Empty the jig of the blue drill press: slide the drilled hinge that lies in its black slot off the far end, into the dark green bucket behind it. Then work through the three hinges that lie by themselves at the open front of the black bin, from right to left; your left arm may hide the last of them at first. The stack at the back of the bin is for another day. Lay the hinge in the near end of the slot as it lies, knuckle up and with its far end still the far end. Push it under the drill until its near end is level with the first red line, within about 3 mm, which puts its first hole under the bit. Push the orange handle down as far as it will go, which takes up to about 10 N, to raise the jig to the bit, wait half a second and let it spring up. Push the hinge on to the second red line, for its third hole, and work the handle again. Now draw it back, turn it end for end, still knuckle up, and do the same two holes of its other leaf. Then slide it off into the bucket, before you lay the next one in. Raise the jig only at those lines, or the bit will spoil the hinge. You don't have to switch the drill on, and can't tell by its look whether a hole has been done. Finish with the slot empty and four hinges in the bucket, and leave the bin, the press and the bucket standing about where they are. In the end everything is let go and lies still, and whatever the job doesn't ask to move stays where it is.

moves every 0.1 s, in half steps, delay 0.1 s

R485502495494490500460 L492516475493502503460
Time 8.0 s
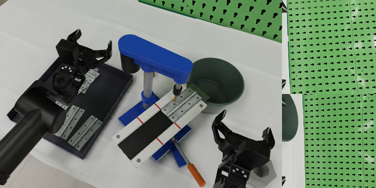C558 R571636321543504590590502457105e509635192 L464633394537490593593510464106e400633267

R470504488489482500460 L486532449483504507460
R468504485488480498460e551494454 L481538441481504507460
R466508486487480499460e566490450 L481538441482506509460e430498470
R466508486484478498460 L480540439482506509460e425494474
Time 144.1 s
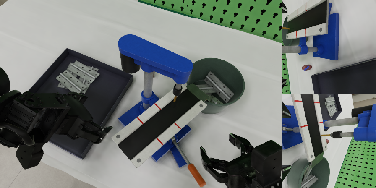C558 R545639302465546582592500539085e552615172 L473632318549576543434500575105e367562307

R507498484498502501513e490504487
R505498485
R505498485500502500500
R505500485
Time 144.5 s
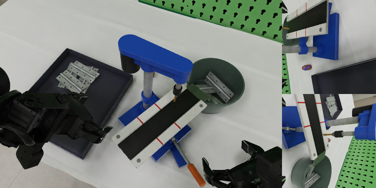C558 R547638298467546582593500538104e551615169 L473632318549576543434500575105e367562307

R504498488498502501500
R502500495
hold
hold
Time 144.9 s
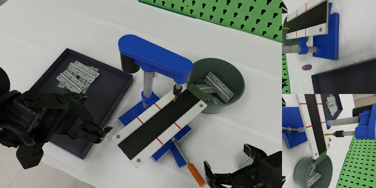C558 R547638296467547582593500537104e550615167 L473632318549576543434500575105e367562307

hold
hold
hold
hold
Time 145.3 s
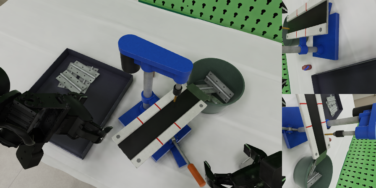C558 R548638296467547582593500537104e550615167 L473632318549576543434500575105e367562307

hold
hold
hold
hold
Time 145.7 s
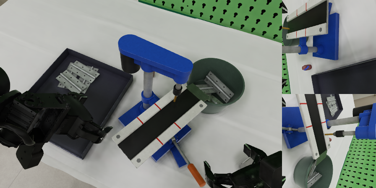C558 R547638296467547582593500537104e550615167 L473632318549576543434500575105e367562307

hold
hold
hold
